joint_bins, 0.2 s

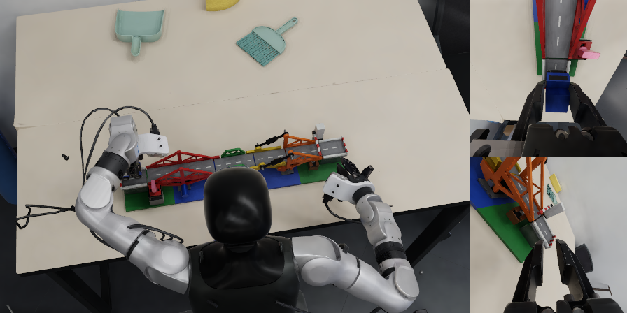R joints 18 -56 -14 -14 -3 -10 10, 283 -272 93, 93 21 -30, 37 -42 83, 16. L joints -103 70 -91 11 -17 31 -80, 313 221 105, 0 2 -100, -100 -7 0, 31. Camera -355 48 1332, 48 -5 -87, -10 -100 0

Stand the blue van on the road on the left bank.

126 115 137 102 97 164 130 48 118 128 112 129 118 125 134 55
